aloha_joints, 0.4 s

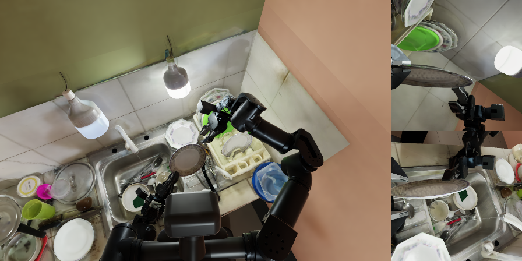R joints -85 -40 69 -99 -38 56 81, 439 -69 329, -29 57 -77, 96 16 -24, 39. L joints 36 26 -20 -122 48 -16 -23, 319 77 178, 77 -58 27, -61 -54 58, 4. Camera 15 -22 1194, 47 -1 -88, -5 -100 -2
[0.620, 0.446, -0.342, -2.137, 0.834, -0.272, -0.397, 0.03, -1.487, -0.696, 1.198, -1.724, -0.671, 0.983, 1.419, 0.37]

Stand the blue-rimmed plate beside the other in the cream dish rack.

[0.619, 0.445, -0.343, -2.138, 0.833, -0.272, -0.398, 0.00, -1.465, -0.684, 1.199, -1.735, -0.673, 0.981, 1.392, 0.33]
